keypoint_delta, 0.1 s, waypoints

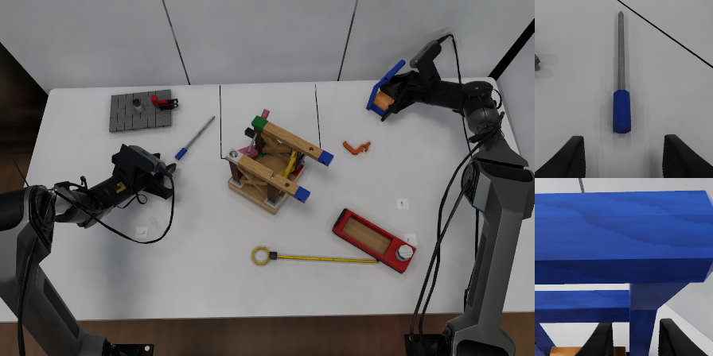R 285 806 636, -63 50 59, 68 0 73, 24. L -259 819 427, 49 52 70, 82 0 -57, 41. Camera 861, -2 90 43, 100 2 0

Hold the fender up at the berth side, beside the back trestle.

R500499500518500518485500482 L500500500504500497497500503
